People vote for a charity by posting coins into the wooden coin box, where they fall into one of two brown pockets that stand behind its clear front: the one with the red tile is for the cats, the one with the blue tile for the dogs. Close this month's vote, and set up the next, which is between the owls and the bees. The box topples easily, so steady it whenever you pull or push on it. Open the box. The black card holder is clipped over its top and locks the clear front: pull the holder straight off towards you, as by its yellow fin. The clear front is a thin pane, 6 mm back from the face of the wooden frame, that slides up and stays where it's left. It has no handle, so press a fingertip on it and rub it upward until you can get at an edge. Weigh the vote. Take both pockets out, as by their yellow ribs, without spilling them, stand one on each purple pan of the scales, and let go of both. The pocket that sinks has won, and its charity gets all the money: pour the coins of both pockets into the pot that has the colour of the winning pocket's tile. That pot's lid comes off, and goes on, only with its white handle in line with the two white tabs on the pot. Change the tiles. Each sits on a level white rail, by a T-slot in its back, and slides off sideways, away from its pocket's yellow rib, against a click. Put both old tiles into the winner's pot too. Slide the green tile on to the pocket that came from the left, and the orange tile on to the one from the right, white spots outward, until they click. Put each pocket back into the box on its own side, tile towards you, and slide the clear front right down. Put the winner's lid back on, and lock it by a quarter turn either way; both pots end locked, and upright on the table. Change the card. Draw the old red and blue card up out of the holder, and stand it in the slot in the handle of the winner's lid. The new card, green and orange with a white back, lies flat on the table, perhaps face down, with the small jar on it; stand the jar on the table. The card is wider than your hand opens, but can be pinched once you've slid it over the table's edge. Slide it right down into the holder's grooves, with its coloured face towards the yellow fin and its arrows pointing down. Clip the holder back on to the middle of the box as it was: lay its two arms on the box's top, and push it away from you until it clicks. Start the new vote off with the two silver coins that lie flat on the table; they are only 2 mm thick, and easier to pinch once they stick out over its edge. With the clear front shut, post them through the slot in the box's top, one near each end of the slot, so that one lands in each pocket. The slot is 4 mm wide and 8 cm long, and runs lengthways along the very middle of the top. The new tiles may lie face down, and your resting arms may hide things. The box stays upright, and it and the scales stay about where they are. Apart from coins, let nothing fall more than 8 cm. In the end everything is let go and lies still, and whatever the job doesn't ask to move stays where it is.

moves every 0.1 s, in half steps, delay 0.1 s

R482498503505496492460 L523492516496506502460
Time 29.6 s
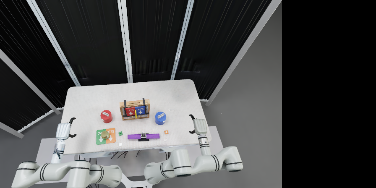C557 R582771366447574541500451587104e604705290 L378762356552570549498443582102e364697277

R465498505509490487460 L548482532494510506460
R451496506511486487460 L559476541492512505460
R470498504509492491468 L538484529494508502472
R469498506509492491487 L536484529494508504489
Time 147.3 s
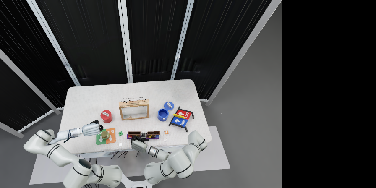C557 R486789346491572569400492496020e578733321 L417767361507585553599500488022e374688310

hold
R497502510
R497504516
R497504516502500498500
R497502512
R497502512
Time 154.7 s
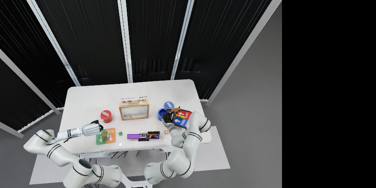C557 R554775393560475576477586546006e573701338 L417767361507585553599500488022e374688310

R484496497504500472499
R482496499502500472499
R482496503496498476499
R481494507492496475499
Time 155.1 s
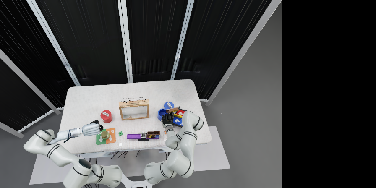C557 R551774392553463576495589546006e566704342 L417767361507585553599500488022e374688310

R483492509488496475499
R483494509488496475499
R481494509488496475499
R481494507486496477499
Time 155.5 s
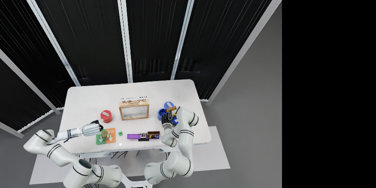C557 R548773394543461581511592538006e557698345 L417767361507585553599500488022e374688310

R482494505486498477499
R484494505488500475499
R482496505490500473499
R480498502490500473499
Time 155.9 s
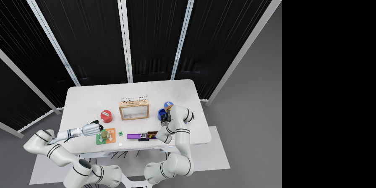C557 R545772395535461585528591530006e548693347 L417767361507585553599500488022e374688310

R480500500488502475499
R480500500488502475499
R480500498494502473499
R478502496498502474499
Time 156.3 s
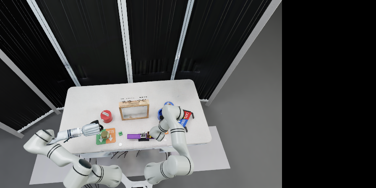C557 R542772395528461588546586524006e536692347 L417767361507585553599500488023e374688310

R479504492504500476499
R483502493508500481499
R487504493507500483499
R488502495507500483499
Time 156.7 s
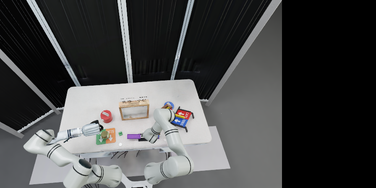C557 R538773394522454586558577526006e526698346 L417767361507585553599500488023e374688310

R487502493508500481499
R487502493508500481499
R492502495505498490499
hold
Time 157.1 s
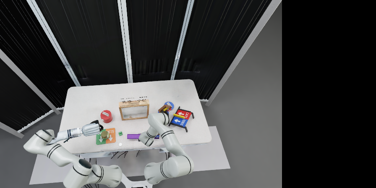C557 R536773393517448583566569530006e520704344 L417767361507585553599500488023e374688310

hold
hold
hold
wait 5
R510494505493500513499 L522498502491494491516
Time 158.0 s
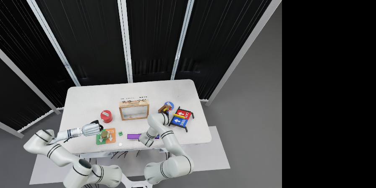C557 R536773393516447583566569530006e522702344 L417767361507585553599500488023e375688311

R519490510486500529499 L544496503479486480516
R523484514487502535499 L556494506478482476508
R523486510491500535499 L554494506478482478500
R522490506499498536499 L556494504476482478500
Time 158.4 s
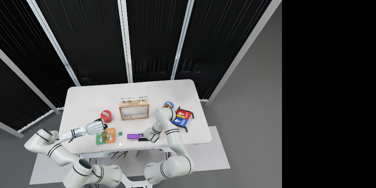C557 R540771395527459587549584524006e533693347 L426766362514591540599484500034e375687312

R522494504507498535499 L556494506476480478500
R522498500511498535499 L554494506476480478500
R522498498513498535499 L554494506476482478500
R522498498513500533499 L556494504476482478500
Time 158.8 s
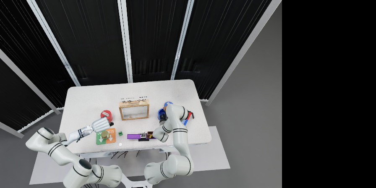C557 R545770395537462585525592531006e547691347 L437765363525593526594470518034e377687314

R522498496516500531499 L556496504476482476500
R521500494518502531499 L556496504476482476500
R521502492518504531499 L556496504476482478500
R519504491513504533499 L556494504476482478500
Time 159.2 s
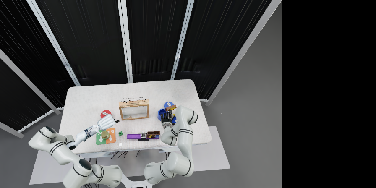C557 R549770393548462579503591542006e560696344 L449764364537592514584460536034e378690315

R521504494511504533499 L556494504476480478500
R520500498507502533499 L556496502476480476500
R520500502501502532499 L556496502476482476500
R520500504495502534499 L556496502476482478500
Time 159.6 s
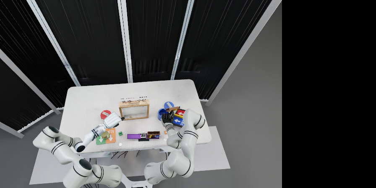C557 R553771392559472576481587546006e570698340 L459763366550586505571455555034e380694318

R518500503491500535499 L558494503474482476500
R510494501489498533499 L558494501474482476500
R504490498489498533499 L556496502476482478500
R494482496487498533499 L558494503474482476500
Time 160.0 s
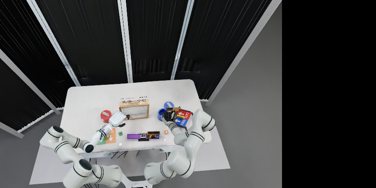C557 R555770392564495576459582540006e579689334 L471762367563577498555456571034e383701321

R490478493484498531499 L558494503474482476500
R485474491484498531499 L558494503476482476500
R485474491486498527499 L554494500478482476500
R488484495491498515499 L536496499485490485500
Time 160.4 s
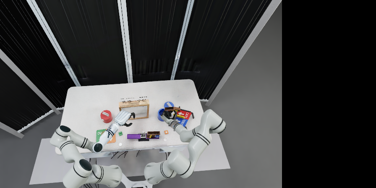C557 R553766390563520575440574531006e584678327 L481761368576565496538462584034e389708324

R492486495493498513499 L530496500487492489500
R490488493491500517499 L528496502487490489500
R492486497493498513499 L530496498489492487500
R494488498495498510499 L524498500491494491500
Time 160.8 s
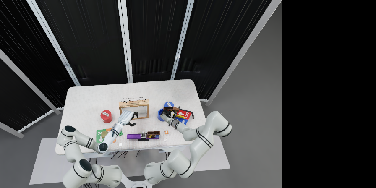C557 R551764389560532574431568526006e587673322 L487760368581558495530467589034e394713326

R498490500498498506499 L516498501494494494500
R496490498495500510499 L506498500
R496488498495500512499
R494486498495498512499
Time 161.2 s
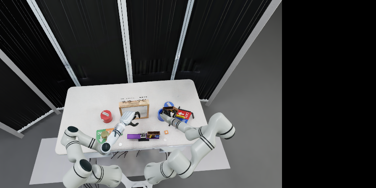C557 R550762388557540572426563524006e588671318 L489760368583556495527468591034e396716326

R494488496493498513499
R496490500495498508499
R500494502
R502496502
